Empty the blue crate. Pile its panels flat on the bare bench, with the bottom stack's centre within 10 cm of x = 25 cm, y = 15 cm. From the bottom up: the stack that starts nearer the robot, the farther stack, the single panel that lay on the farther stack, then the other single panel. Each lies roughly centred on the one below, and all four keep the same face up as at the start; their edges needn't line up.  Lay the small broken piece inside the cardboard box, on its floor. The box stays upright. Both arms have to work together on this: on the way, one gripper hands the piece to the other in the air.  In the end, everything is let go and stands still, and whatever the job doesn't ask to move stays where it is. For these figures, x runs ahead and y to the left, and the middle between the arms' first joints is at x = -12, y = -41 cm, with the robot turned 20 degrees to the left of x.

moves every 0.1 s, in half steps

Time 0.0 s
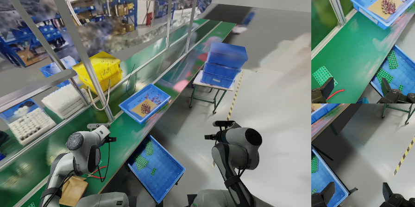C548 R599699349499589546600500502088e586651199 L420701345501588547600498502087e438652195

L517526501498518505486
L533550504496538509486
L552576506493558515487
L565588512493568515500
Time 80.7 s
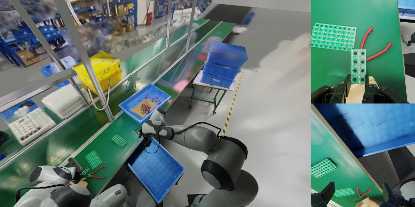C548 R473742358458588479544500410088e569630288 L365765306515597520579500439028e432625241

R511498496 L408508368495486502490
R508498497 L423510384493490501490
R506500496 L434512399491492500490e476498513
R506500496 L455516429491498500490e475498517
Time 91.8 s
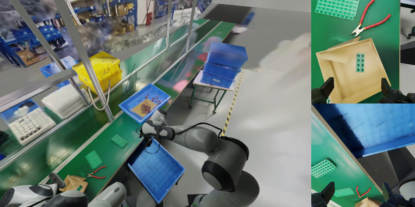C548 R474742358458588479544500410088e570630287 L350760281512597519584500446087e435626236

hold
hold
hold
hold
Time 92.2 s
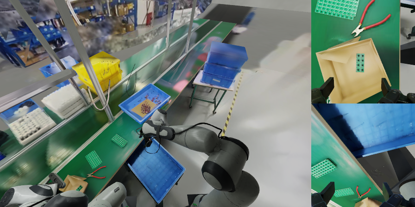C548 R474742358458588479544500410088e570630287 L350760281512597519584500446087e435626236

hold
hold
hold
hold
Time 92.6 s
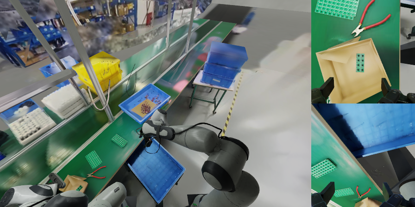C548 R474742358458588479544500410088e570630287 L350760281512597519584500446087e435626236

done
